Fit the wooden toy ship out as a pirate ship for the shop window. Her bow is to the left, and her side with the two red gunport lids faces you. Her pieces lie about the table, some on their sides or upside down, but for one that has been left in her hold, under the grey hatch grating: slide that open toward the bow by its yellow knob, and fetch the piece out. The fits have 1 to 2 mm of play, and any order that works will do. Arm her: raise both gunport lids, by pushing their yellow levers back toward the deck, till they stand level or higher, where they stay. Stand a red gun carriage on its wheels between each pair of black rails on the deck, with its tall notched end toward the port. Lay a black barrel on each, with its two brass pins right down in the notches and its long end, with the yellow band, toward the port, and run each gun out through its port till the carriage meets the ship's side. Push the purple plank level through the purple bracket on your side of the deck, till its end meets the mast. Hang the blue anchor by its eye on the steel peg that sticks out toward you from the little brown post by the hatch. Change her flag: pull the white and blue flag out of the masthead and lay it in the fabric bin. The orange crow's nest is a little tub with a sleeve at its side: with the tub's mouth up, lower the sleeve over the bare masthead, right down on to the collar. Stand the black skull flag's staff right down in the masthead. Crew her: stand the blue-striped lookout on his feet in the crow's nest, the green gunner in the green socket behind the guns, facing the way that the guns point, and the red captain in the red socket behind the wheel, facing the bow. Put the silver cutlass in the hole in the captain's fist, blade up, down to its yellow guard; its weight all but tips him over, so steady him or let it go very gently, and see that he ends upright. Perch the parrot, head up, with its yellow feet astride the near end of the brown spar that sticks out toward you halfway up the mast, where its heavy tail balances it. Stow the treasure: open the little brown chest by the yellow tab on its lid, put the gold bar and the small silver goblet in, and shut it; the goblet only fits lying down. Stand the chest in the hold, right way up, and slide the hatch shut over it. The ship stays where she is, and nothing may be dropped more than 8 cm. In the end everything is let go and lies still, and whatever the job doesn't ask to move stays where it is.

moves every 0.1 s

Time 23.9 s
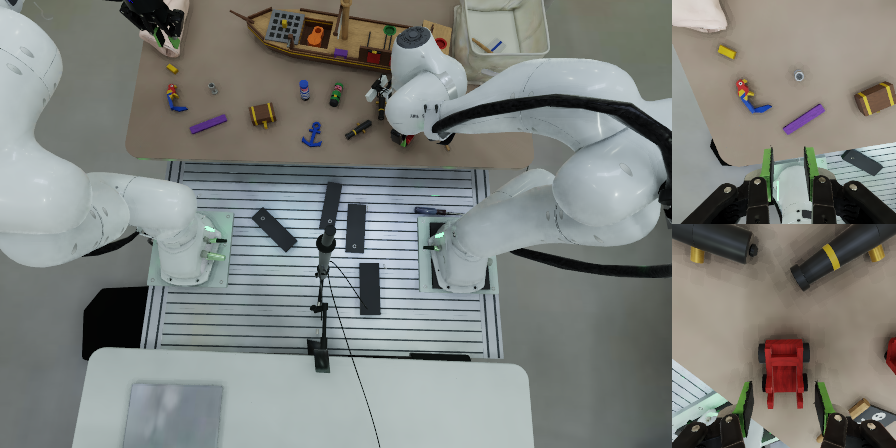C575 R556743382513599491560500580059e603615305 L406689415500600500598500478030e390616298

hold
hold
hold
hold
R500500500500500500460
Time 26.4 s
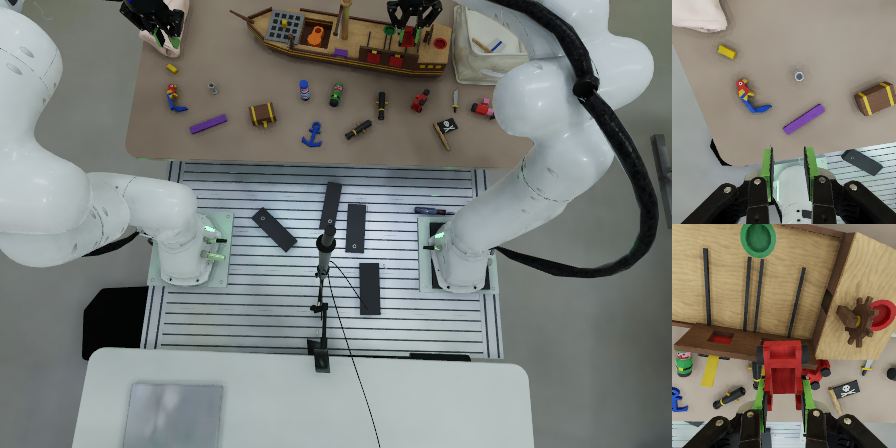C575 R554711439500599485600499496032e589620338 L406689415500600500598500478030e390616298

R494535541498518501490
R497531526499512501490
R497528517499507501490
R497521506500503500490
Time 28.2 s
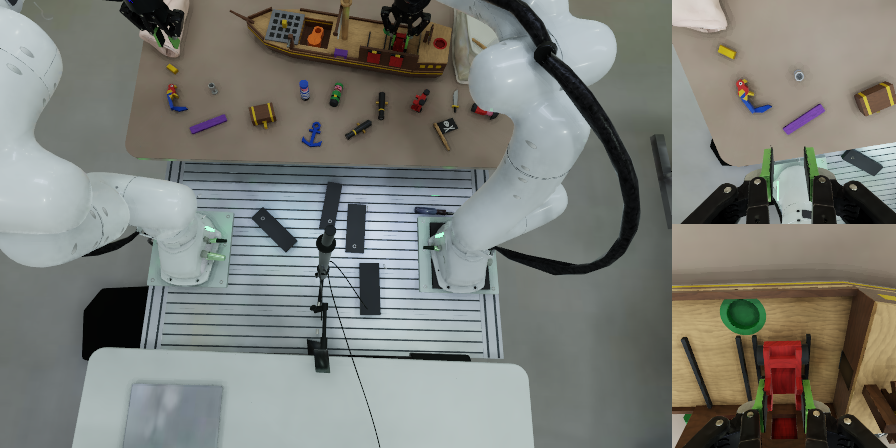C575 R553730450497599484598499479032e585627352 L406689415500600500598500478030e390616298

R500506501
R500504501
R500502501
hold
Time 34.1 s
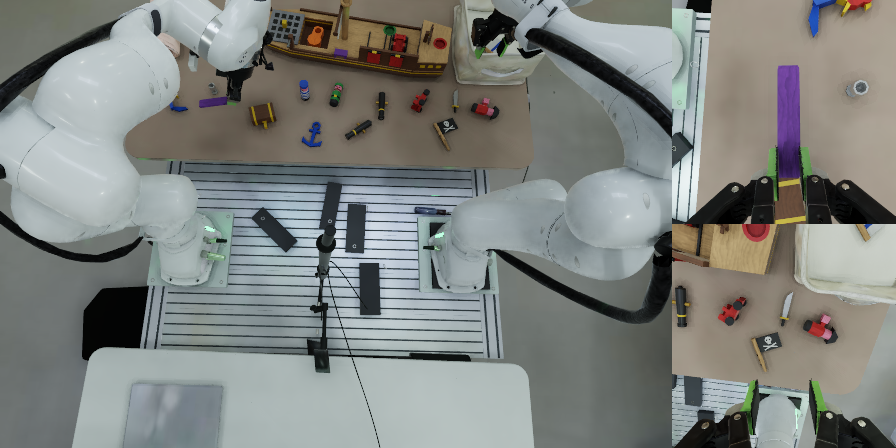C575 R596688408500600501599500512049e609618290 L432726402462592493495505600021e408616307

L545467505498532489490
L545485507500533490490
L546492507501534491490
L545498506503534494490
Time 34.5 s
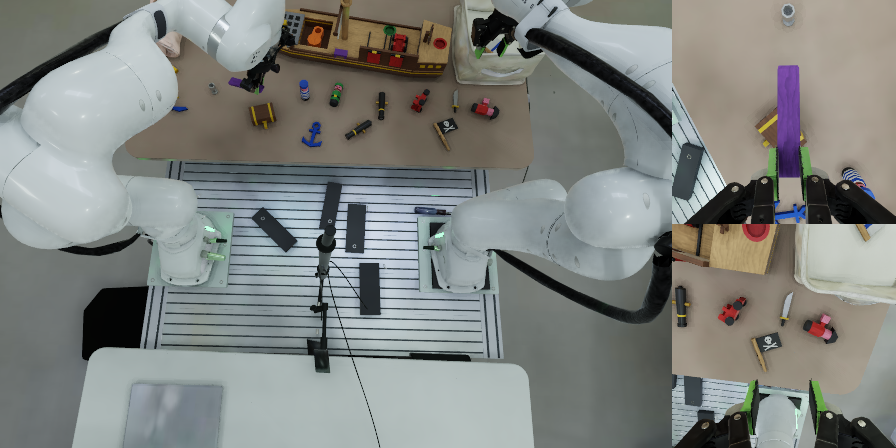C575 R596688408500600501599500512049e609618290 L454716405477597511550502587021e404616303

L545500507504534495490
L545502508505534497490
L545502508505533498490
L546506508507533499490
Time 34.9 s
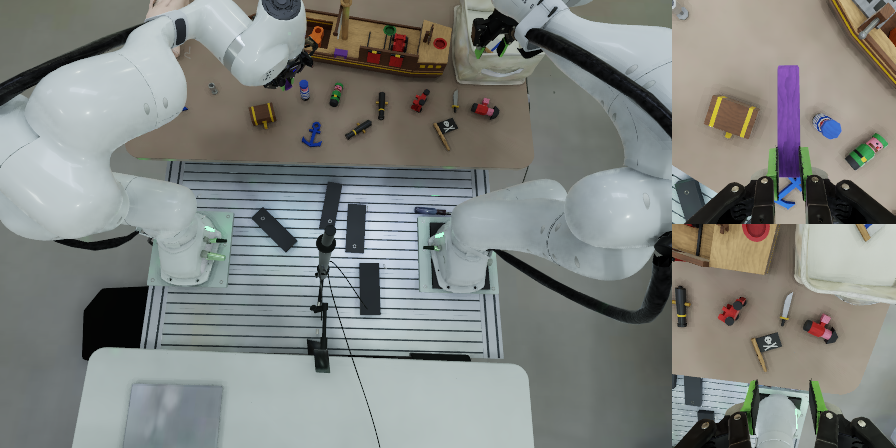C575 R596688408500600501599500512049e609618290 L471717407489596525582495556021e403615306

L546510509508533500490
L546521508510533502490
L546528508511532504490
L541532508511529504490
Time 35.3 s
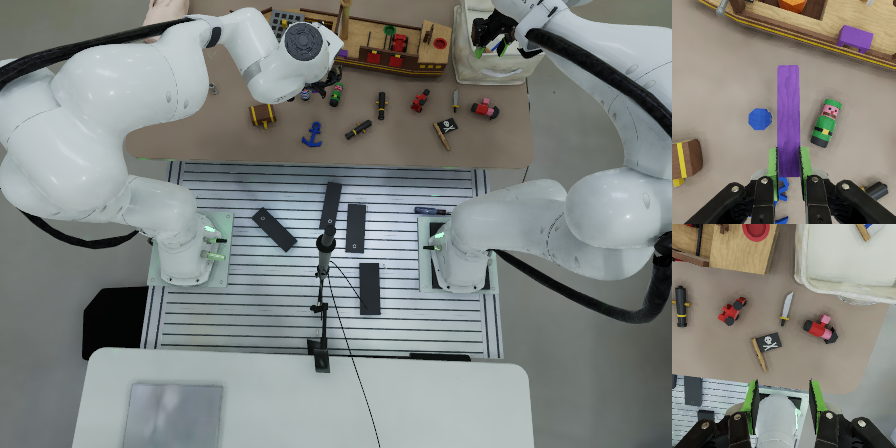C575 R596688408500600501599500512049e609618290 L493726410504591542600494504021e407615318

L536530509510525504490
L526521512508517503490
L521515512506511503490
L511507516503505502490
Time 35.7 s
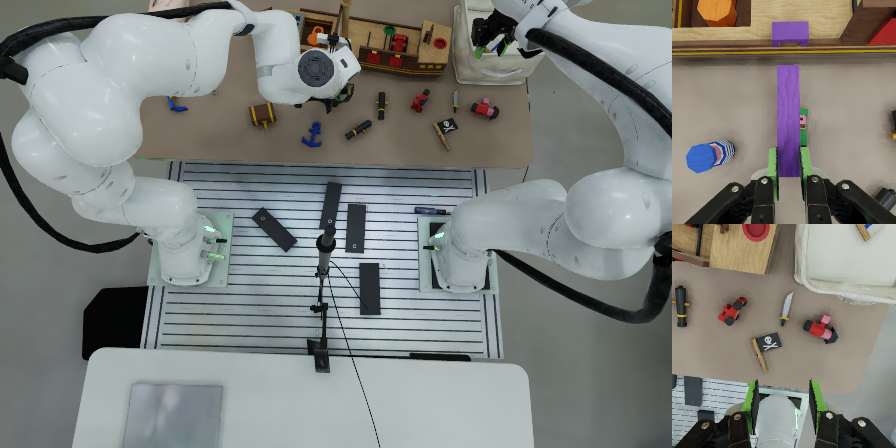C575 R596688408500600501599500512049e609618290 L503734414511587549598499480021e410617333

L506504517
L501501512
L500500504
L500500498
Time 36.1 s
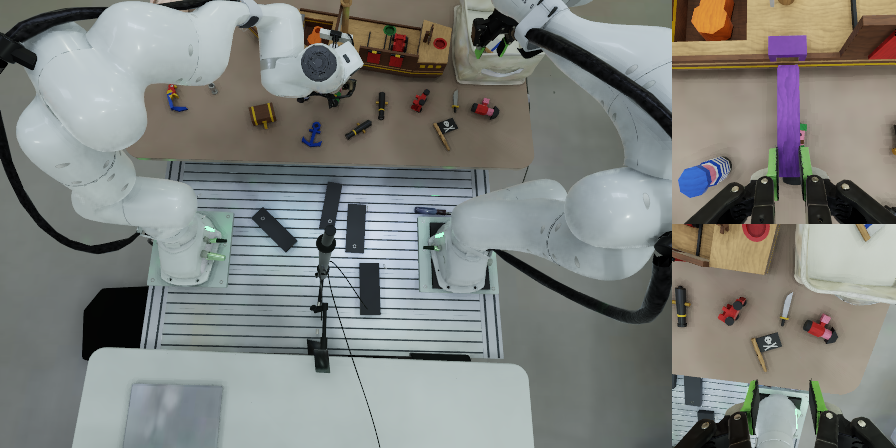C575 R596688408500600501599500512049e609618290 L504735418511587549598500479021e411618339

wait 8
L500501502
L500501503499499501490
L501501505
L503501505
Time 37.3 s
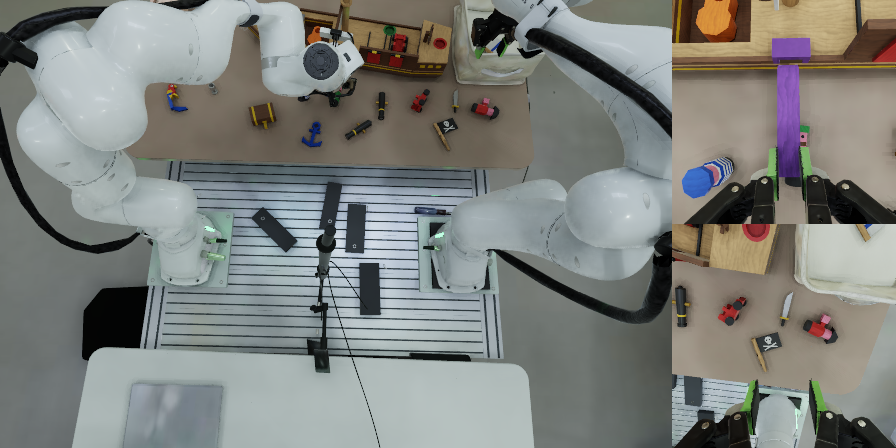C575 R596688408500600501599500512049e609618290 L504735419509587548598501481021e411618339

L503501506
L502501506
L502500506
L502500507
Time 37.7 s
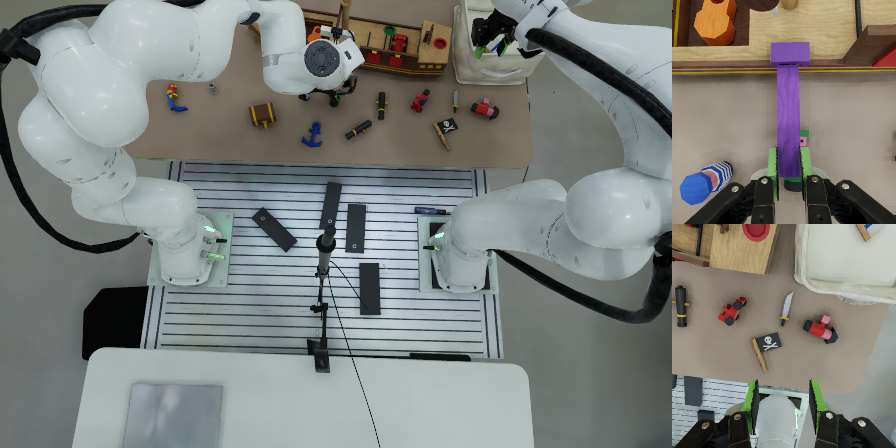C575 R596688408500600501599500512049e609618290 L504735420509587548598501481021e411619341

L502500506
L501501504
L500501502
hold
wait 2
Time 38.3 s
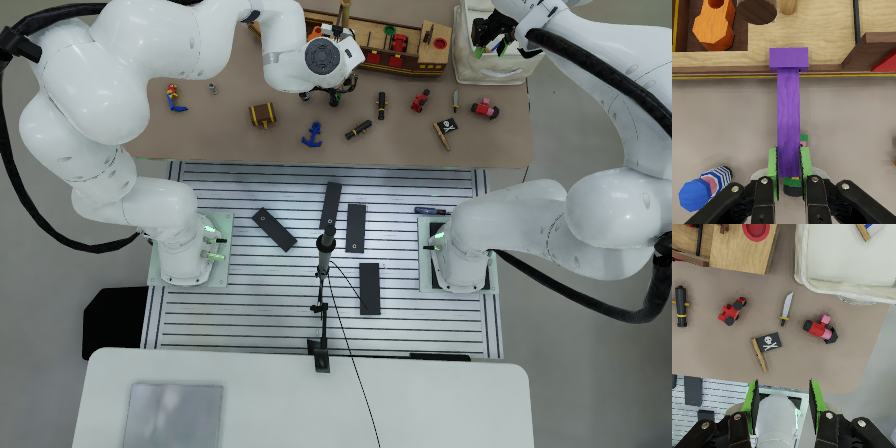C575 R596688408500600501599500512049e609618290 L504735421509587548598500480021e411619342

hold
hold
hold
hold
L501500505
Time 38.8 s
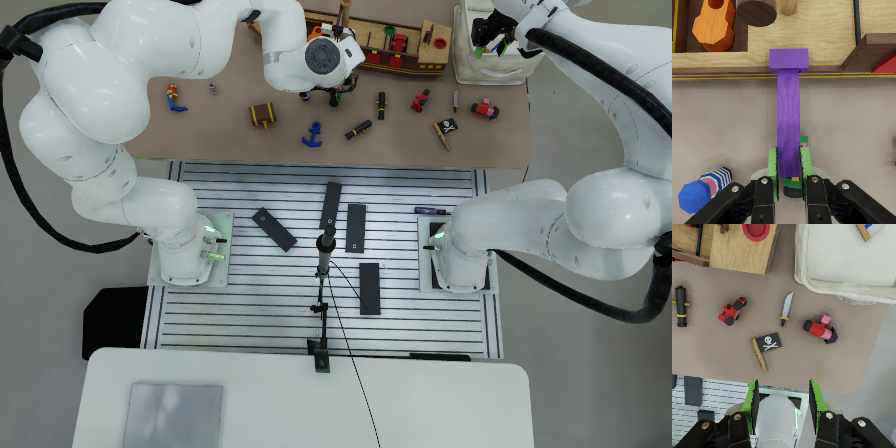C575 R596688408500600501599500512049e609618290 L505735422509587548598501480021e411619343

L502500509
L503501514
L503501515
L503500515
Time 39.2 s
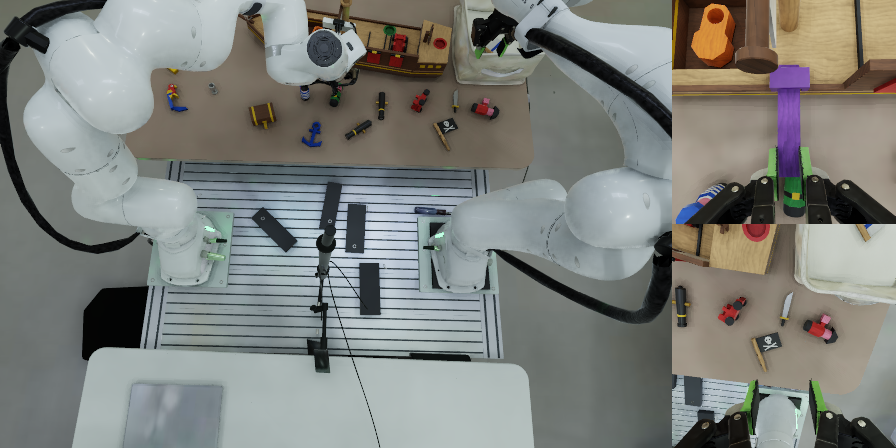C575 R596688408500600501599500512049e609618290 L506735427509587548598500481021e411621347

L504500515
L503500514
L503500512
L502500509
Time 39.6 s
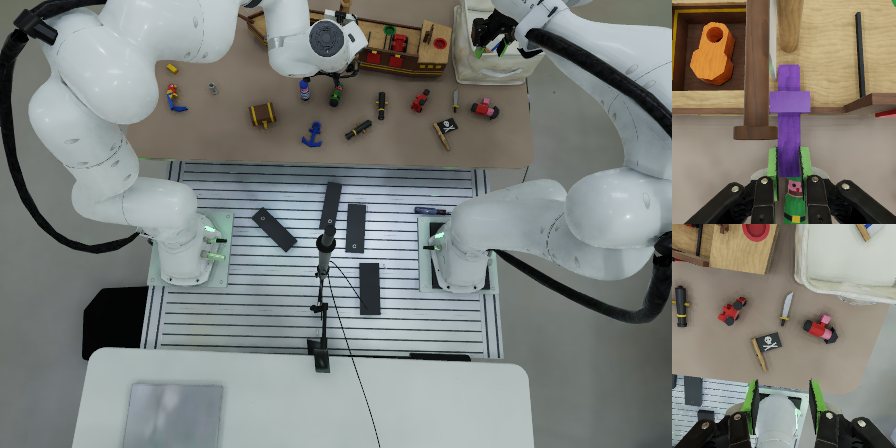C575 R596688408500600501599500512049e609618290 L507735433509587548598500481021e412622351

L502500504
L502500504
L502500505
L502500508
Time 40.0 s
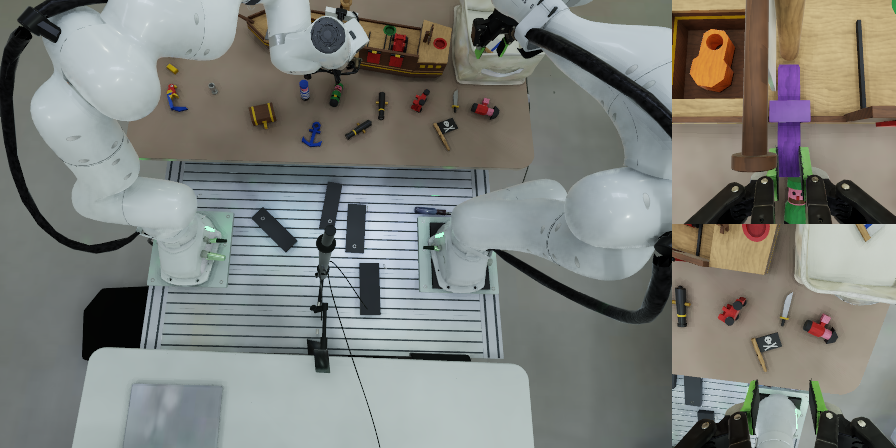C575 R596688408500600501599500512049e609618290 L507735435509587548598501481021e412623353

L502500508
L502500505
L501500502
hold
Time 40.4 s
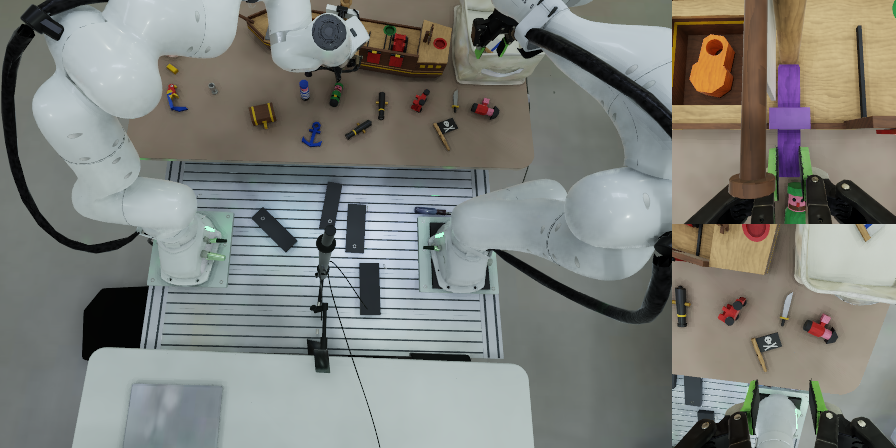C575 R596688408500600501599500512049e609618290 L507735436509587548598501481021e412624354

hold
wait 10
R500500500500499500487 L501500502500500499517
R500500500500499500487 L501500502500500499517
R487504498500501500490 L501500502500500499517
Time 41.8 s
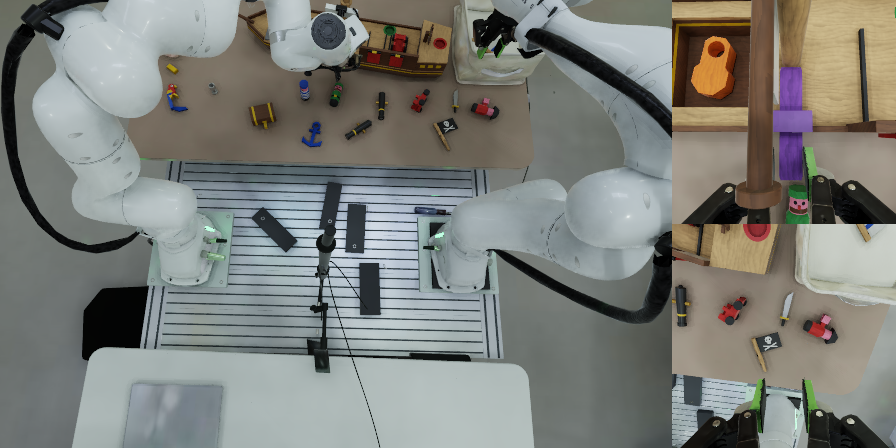C575 R596688408500600501599500513036e609618290 L507735437509587548598501481029e412624354

R474509495499503500500 L502500499500501499510
R451518490498505501500 L501489492
R440522487497507501500 L498479487
R433525487497507501500 L491471483
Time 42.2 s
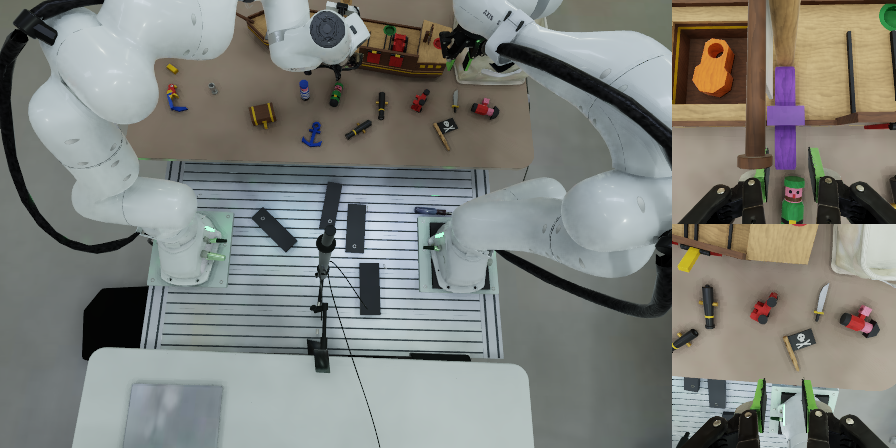C575 R575695403499600497600501504035e607617292 L508730434510587549598500480038e411622348

R433524488497507501500 L485472483499500501500
R434524488497507501500 L467478486495500501500
R434524487497507500500 L452480489492500501500
R433524487497507500500 L440480490491501501500
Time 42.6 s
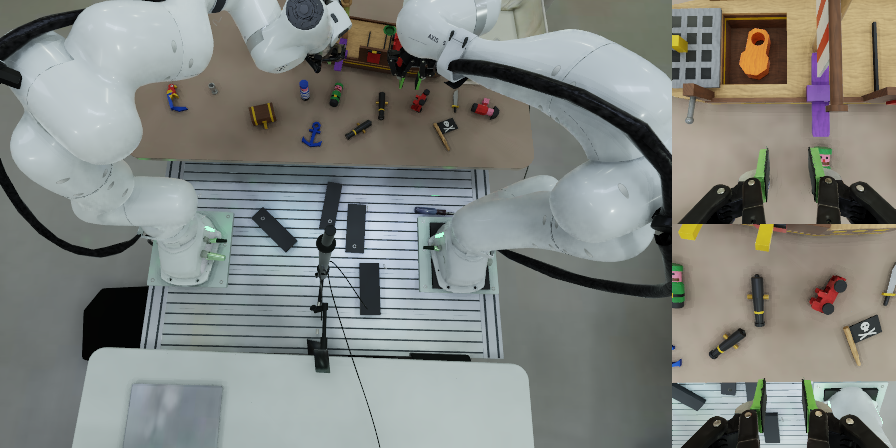C575 R547705397498600493600501494035e602615299 L492720430508590542598501481038e408616330

R434523487497507501500 L440478487491501501500
R434523488496507501500 L440478486491501501500
R434523488496507500500 L440478487491501501500
R433523488496507500500 L440479488491501501500
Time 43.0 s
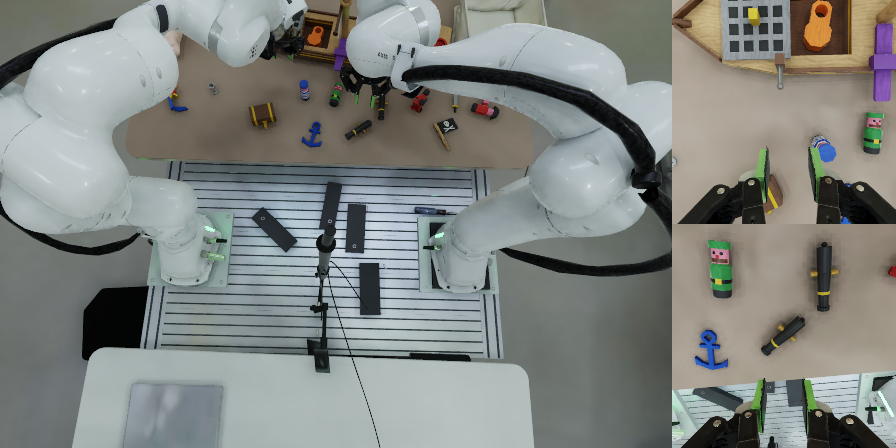C575 R520715392497599489599501483035e593615311 L467711425506595531598501480038e403615310

R433523488497507500500 L440479488491500501500
R436523488497507500500 L440478488491500501500
R438522488497506500500 L441478487491501501500
R454524492497505500500 L441478488491501501500
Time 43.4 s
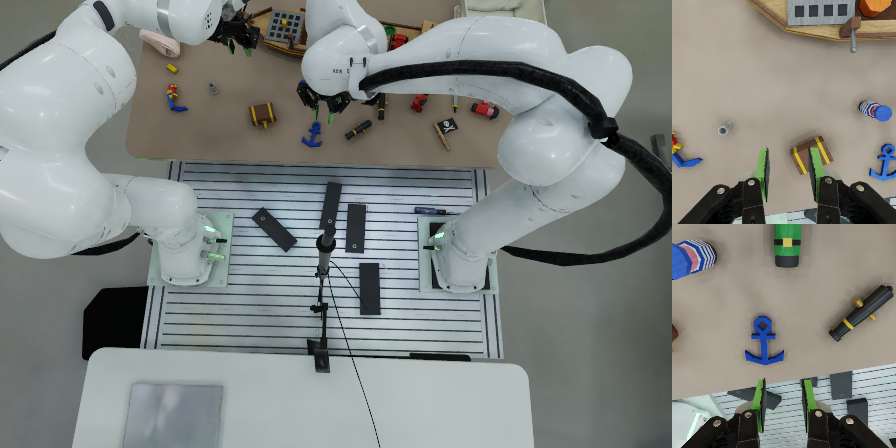C575 R494725386496599485597500474035e583617324 L441702421504598518598500479038e398616300

R469526494498503500500 L441477489491501501500
R487524498 L440478490491501502500
R494521498 L441478490491501502500
R500511500 L450481491492500501500
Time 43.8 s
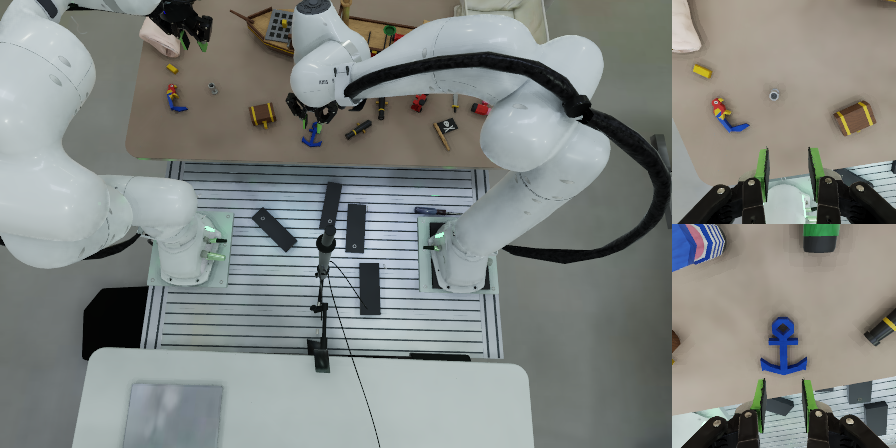C575 R489734385496599484596499472035e578620330 L419695418501600507598500478038e396617297

R500504500 L458483492494500501500
L472489494496501501500
L481492496497500500500
L492497498
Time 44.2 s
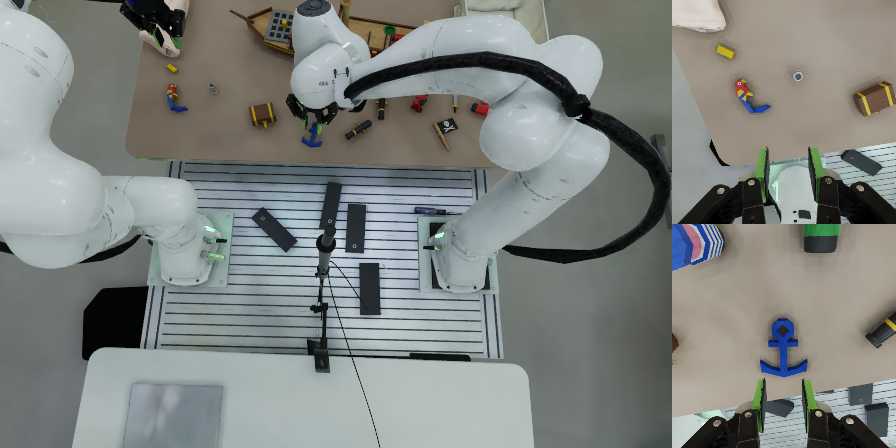C575 R489735385496599484596500472035e578620331 L405689415501600500598499479038e395617297

L498499500
hold
hold
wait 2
R500509500
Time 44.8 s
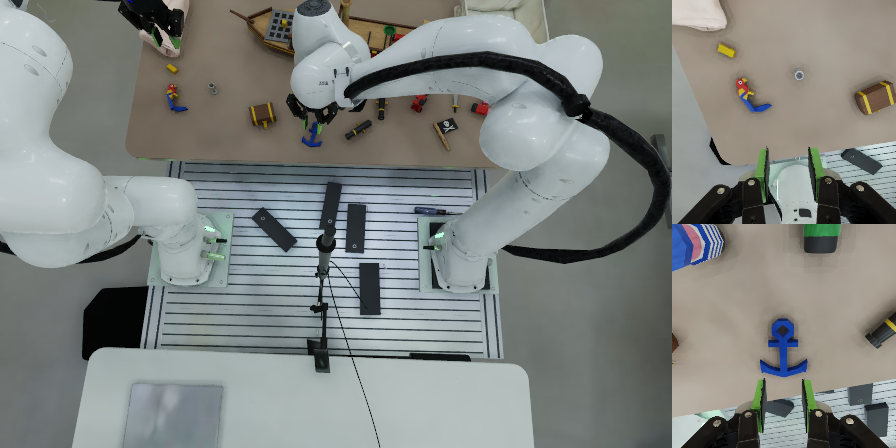C575 R489735385496599484596500472035e578620331 L405689415501600499598499478038e395617297

R499517500
R499523499
R499521499
R500516498
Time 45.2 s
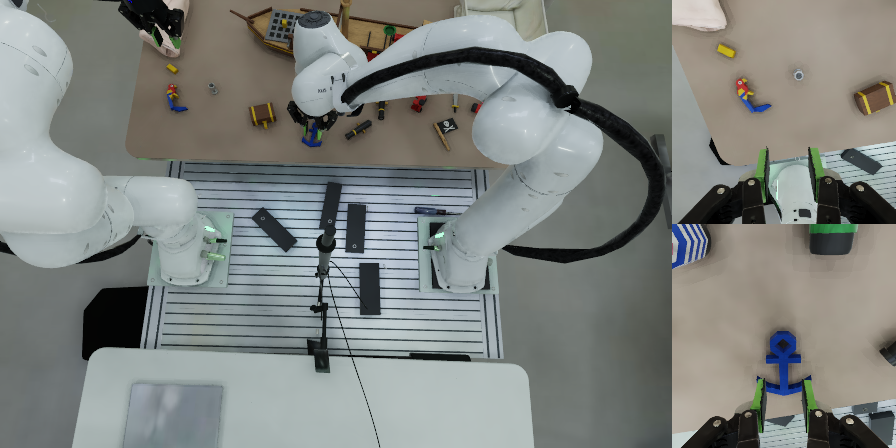C575 R489742385496598483596499472035e576621334 L405689415501600499598499479038e395617297

R499514498
R500511499
R500508500
R500503500
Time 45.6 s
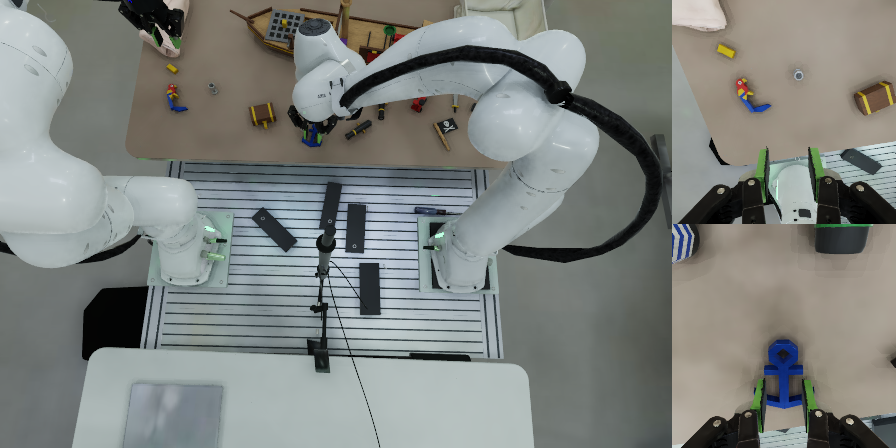C575 R488747384496598483596500473035e575622335 L405689415501600499598499479038e395617297

hold
hold
hold
R500501500501501500465
R500501500501501500465
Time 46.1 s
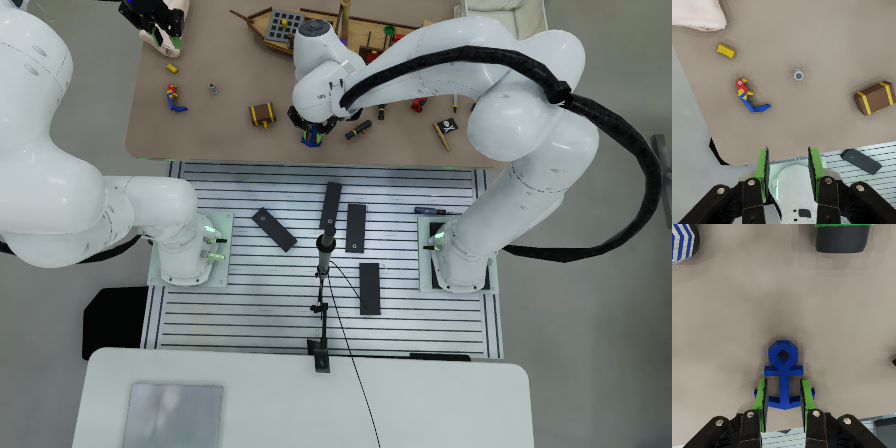C575 R488747384496599484596500472032e575622336 L405689415501600499598499479038e395617297

R501501500501500500469
R501499500501500500478
R500500500500500500488
R500500500500500500492
